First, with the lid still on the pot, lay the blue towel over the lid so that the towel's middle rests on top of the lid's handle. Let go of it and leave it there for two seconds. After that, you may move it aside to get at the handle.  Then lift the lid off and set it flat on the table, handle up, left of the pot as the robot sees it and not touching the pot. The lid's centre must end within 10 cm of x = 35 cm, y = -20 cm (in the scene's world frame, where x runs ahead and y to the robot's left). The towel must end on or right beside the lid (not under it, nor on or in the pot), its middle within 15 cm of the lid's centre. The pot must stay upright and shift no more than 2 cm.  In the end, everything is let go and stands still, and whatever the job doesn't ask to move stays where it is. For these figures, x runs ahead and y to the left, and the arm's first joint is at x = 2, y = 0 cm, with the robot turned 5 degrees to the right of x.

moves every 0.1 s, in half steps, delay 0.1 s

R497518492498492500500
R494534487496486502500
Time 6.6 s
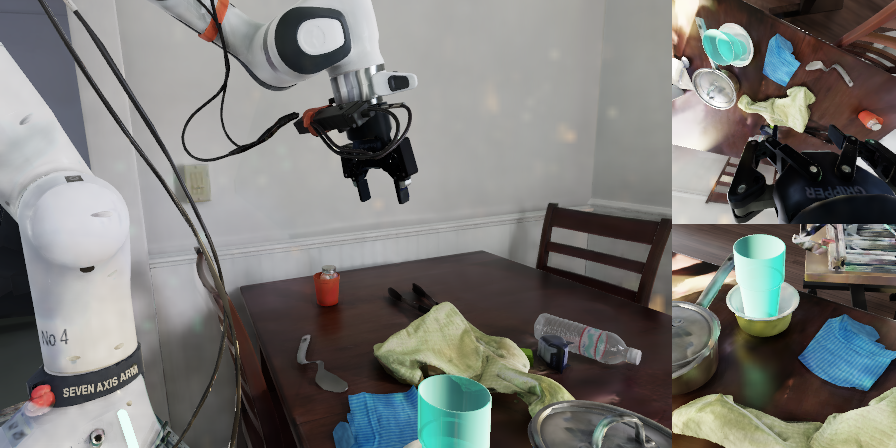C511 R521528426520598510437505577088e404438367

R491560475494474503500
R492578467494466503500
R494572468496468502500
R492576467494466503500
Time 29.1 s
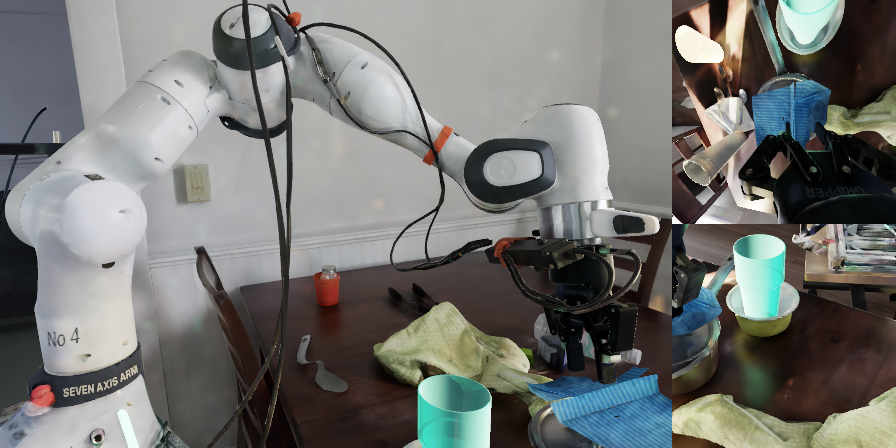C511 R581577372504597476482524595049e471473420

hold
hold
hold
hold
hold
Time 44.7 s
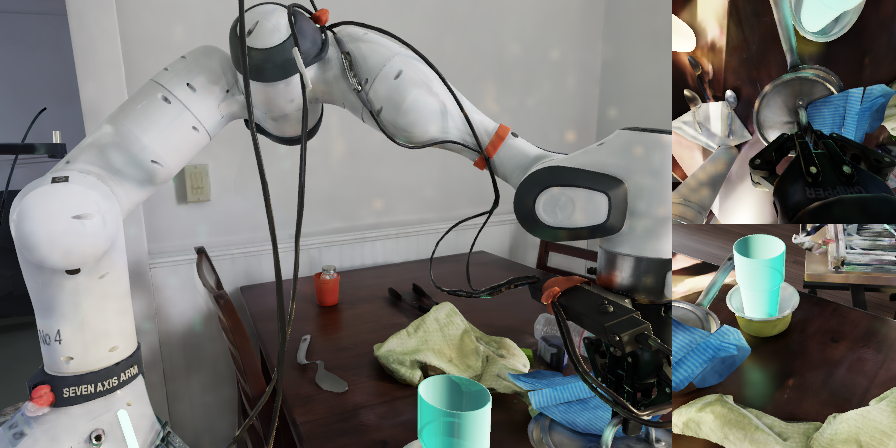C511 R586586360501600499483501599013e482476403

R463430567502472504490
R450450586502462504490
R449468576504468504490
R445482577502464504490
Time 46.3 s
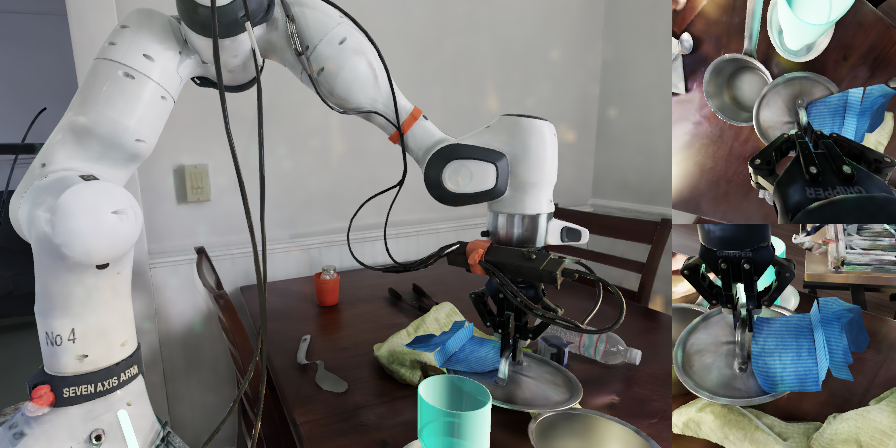C511 R563582395498600498425500567013e462458410

R424486555505460495490
R431486548504464496490
R423488547504462496490
R417490548506460497490
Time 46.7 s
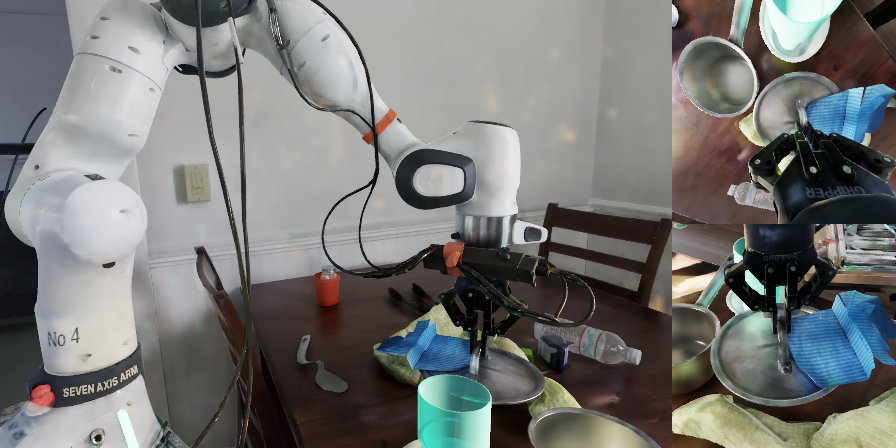C511 R552584402498600497413500550013e455452409

R426488541506464497490
R422494535505462495490
R419498530505460495490
R428496524505464495490
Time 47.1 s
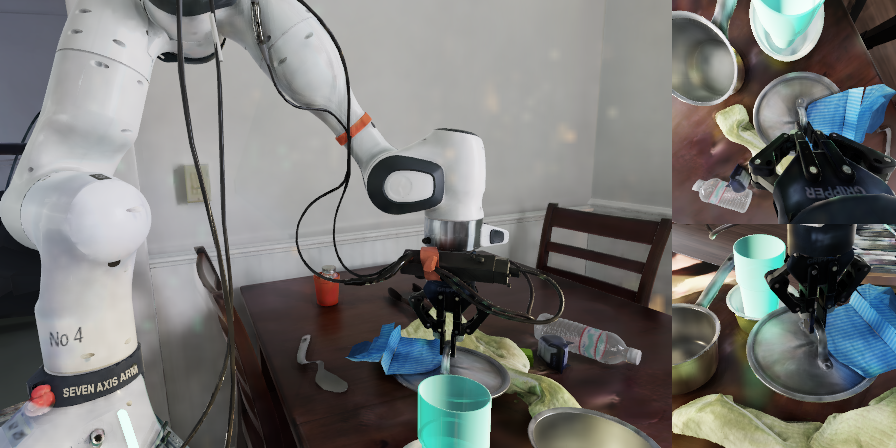C511 R541586406498600497406499533013e450449406

R425504517505464495490
R425508509505460495490
R432508504505464495490
R431516496505464495490
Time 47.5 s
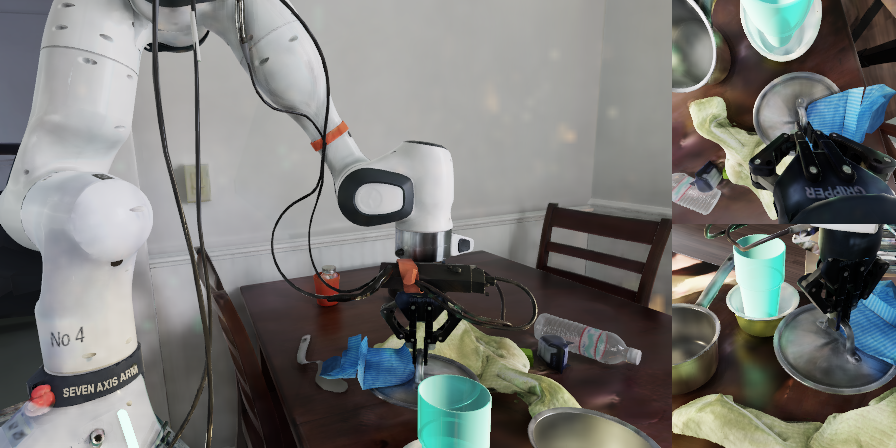C511 R529591406498600497401498516013e446446403

R431522494507464495490
R445518494507470495490
R455518497507476495490
R470516498507482495490
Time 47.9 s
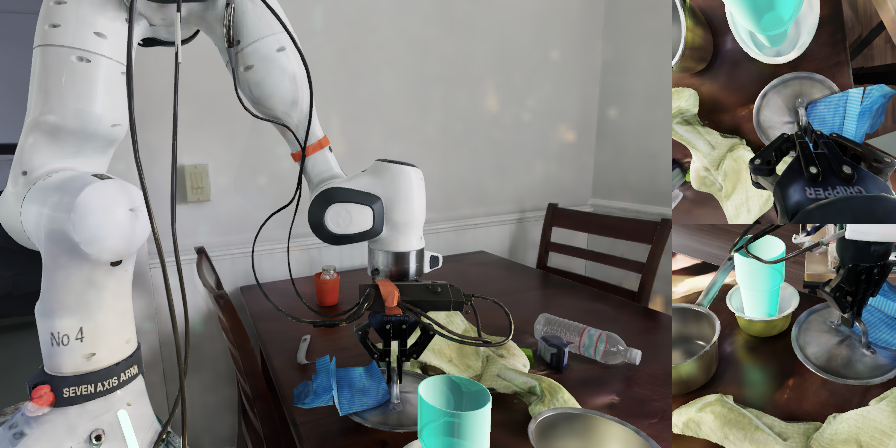C511 R520597404498600496400498501013e445445402

R482518500507486495490
R488520499507490495490
R500512502505494495490
R506514499504496496490
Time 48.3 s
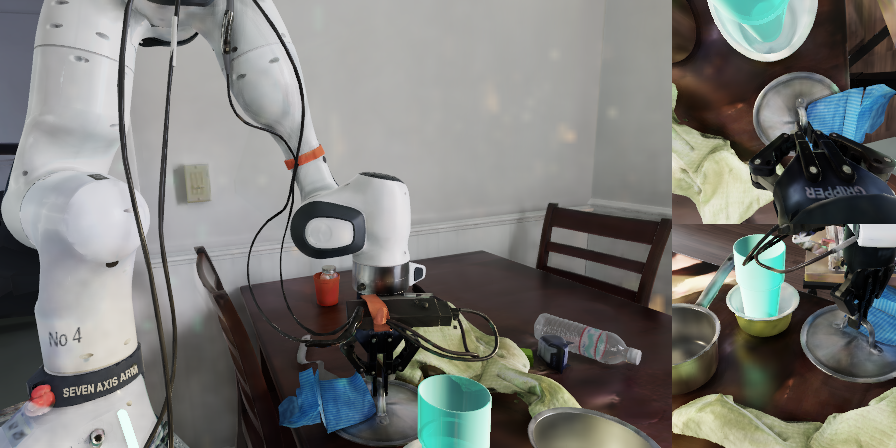C511 R514601403498600499400498494013e446445402

R510514499504498496490
R510516501
R512512501
R512512501
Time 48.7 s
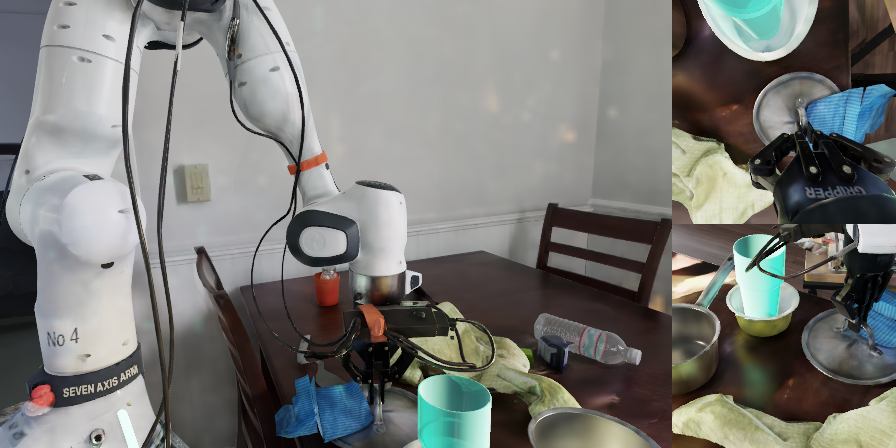C511 R513604402498600499400498493013e448447403

R514510502
R514512502
R516512502
R516508502
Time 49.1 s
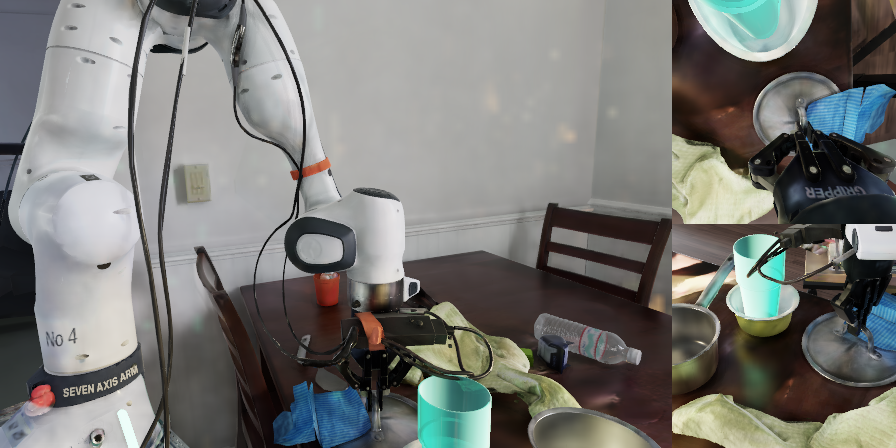C511 R513607401498600499400498493013e450448404

R519504504
R517502504
R517500506
R517500506
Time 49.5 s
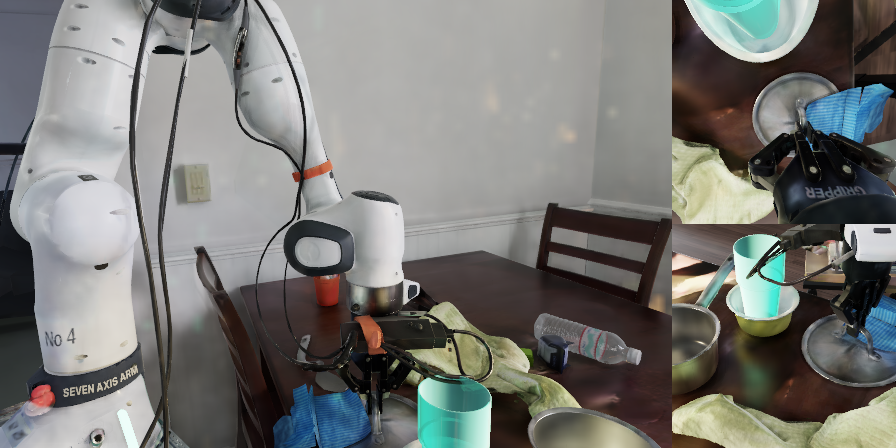C511 R513607401498600500400498493013e450448404

R517500506
R517500504
R515498504
R510498503
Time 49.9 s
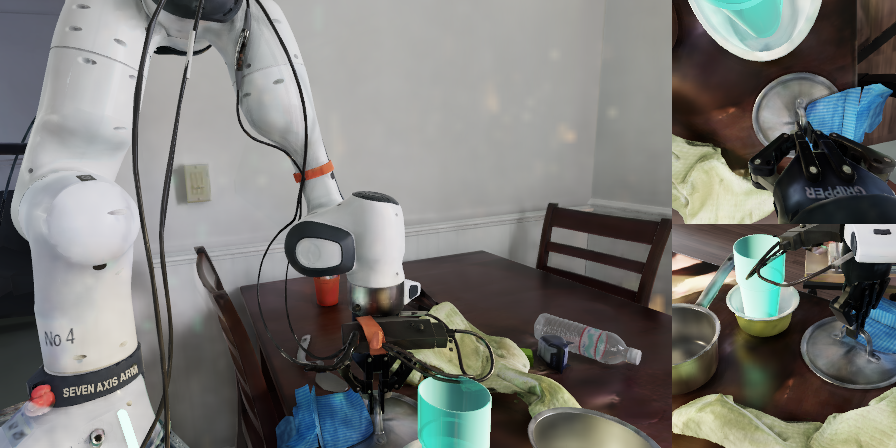C511 R514608402499600500400499493013e451449404

R506498501
hold
hold
hold
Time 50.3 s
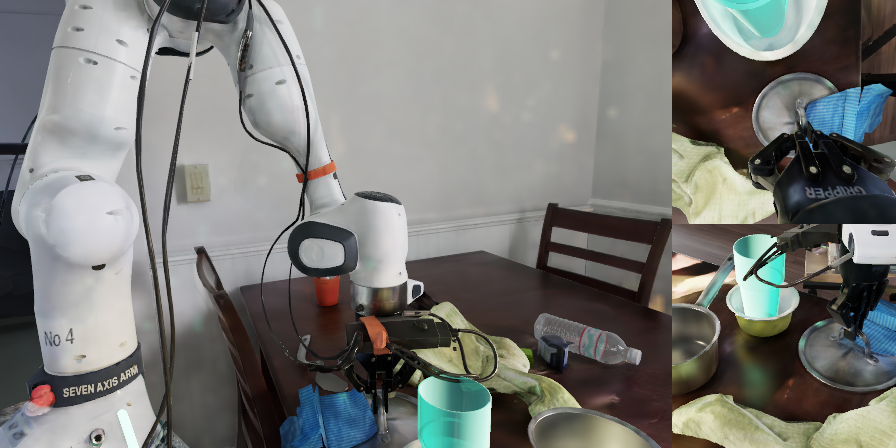C511 R515607402500600500400500493013e452449405

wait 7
R498498500500500500524
R498498500500500500524
R498498500500500500523
R498498500500500500514
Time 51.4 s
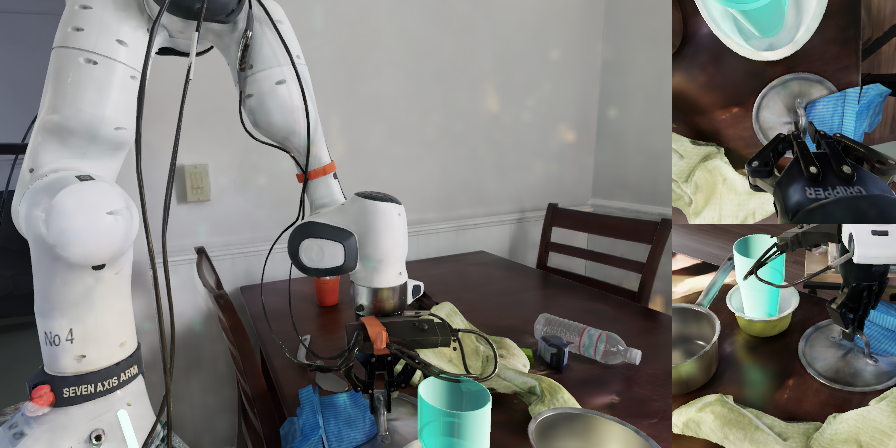C511 R515607402500600500400500493032e451449405

R498498500500500500505
hold
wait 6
R496482500
R496466500
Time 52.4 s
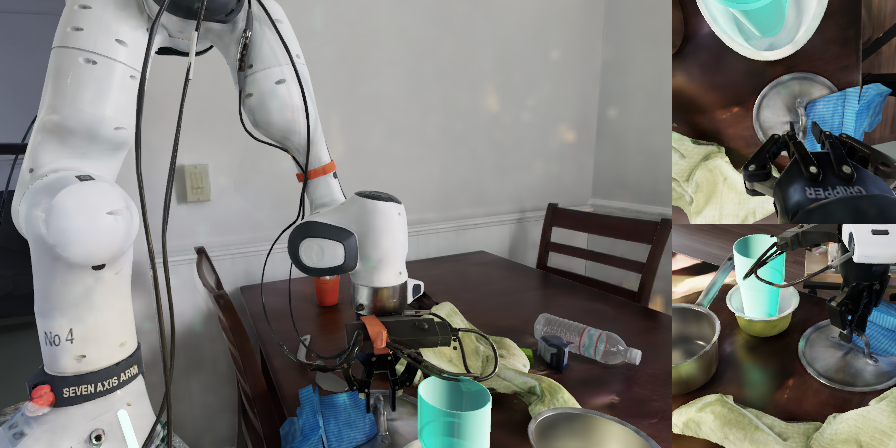C511 R515607402500600500400500493037e451448404

R496438502
R493416505
R489400509
R485392512504504502500
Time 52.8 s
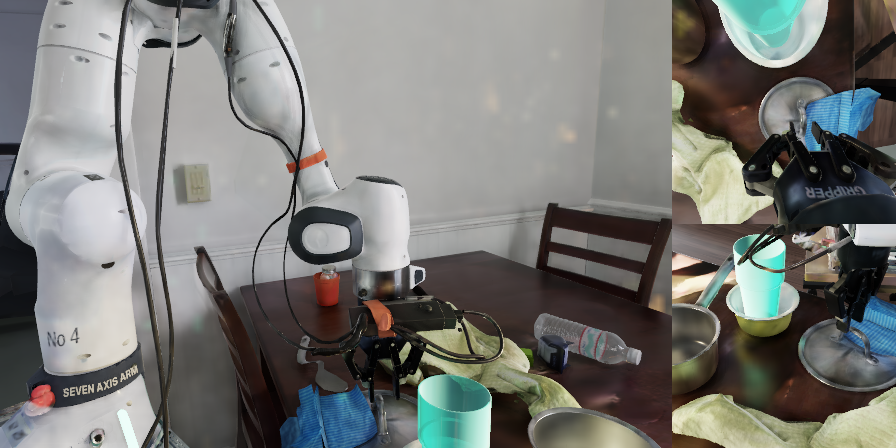C511 R517598400501600498400501490037e444444398

R483396512504506502500
R483404510504506502500
R485432510504506504500
R489458505504506502500
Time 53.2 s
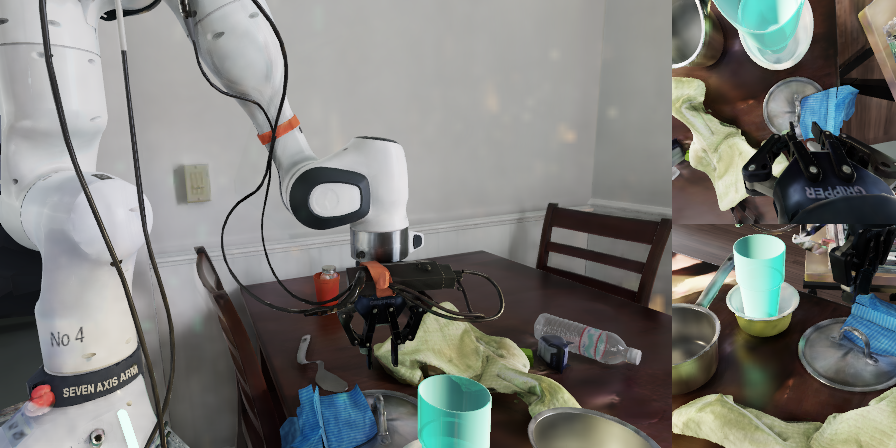C511 R516584402501600499400501491037e435439385

R492482501
R496494496
R499498494
R501498494
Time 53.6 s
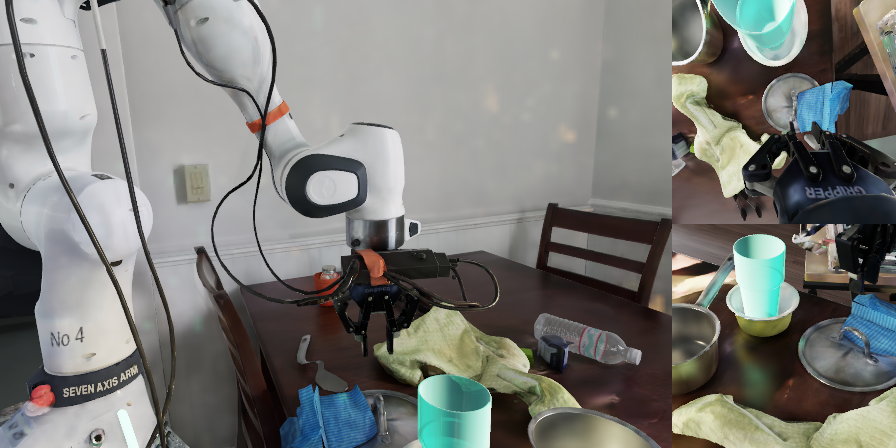C511 R514582402501600501400501491037e431438380

R504498496
R504496496
R506496497
R506496497
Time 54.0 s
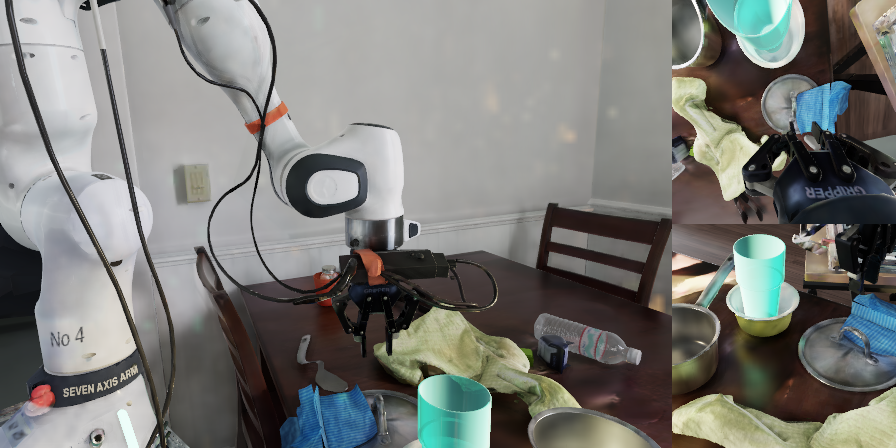C511 R514583402500600500400500493037e431438380

R506496497
R504498498
hold
hold
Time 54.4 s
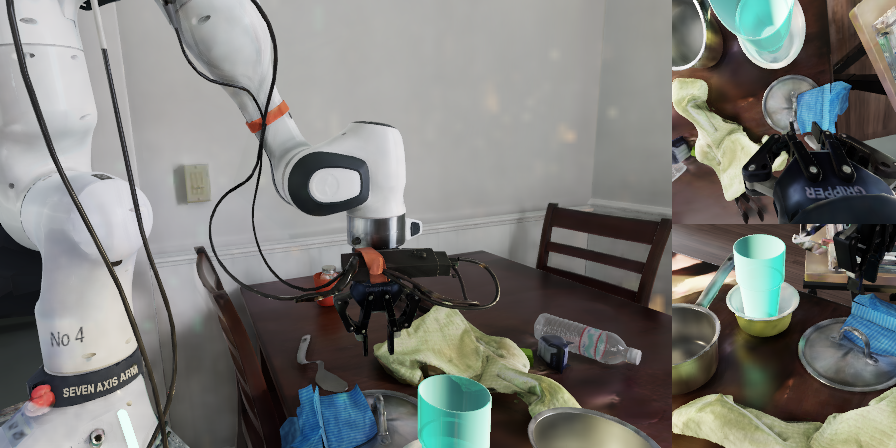C511 R515582402500600500400500493037e431438380

hold
hold
hold
hold
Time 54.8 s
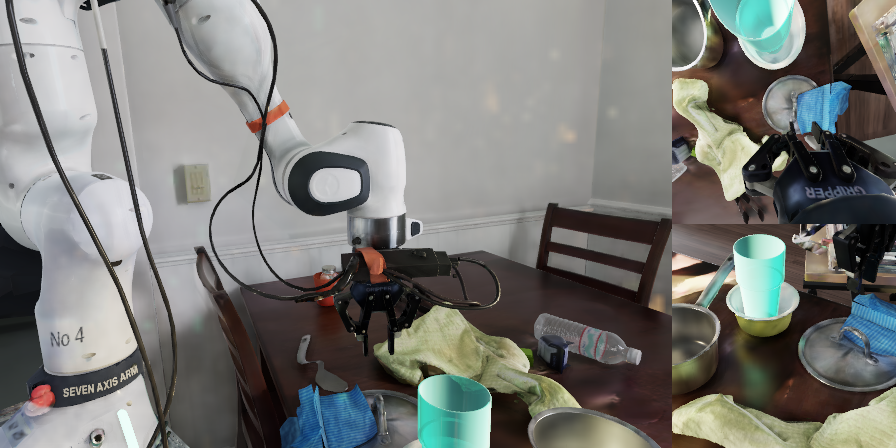C511 R515582402500600500400500493037e431438380

hold
hold
hold
hold
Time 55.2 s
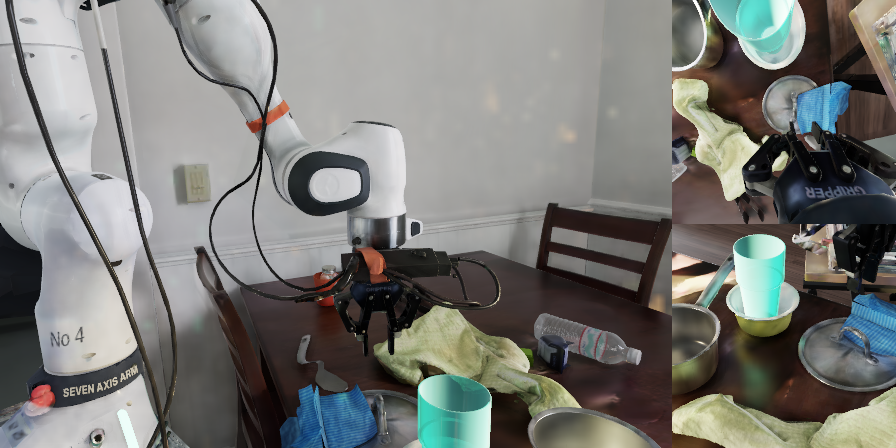C511 R515582402500600500400500493037e431438380

hold
hold
hold
hold
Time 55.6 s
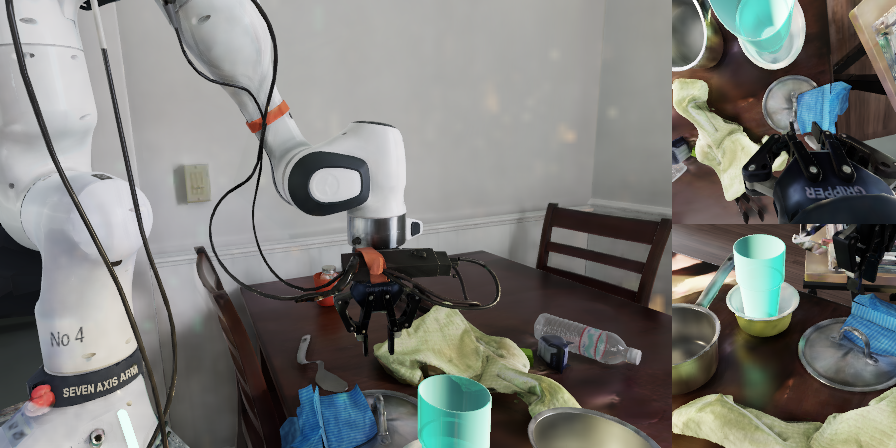C511 R515582402500600500400500493037e431438380

done
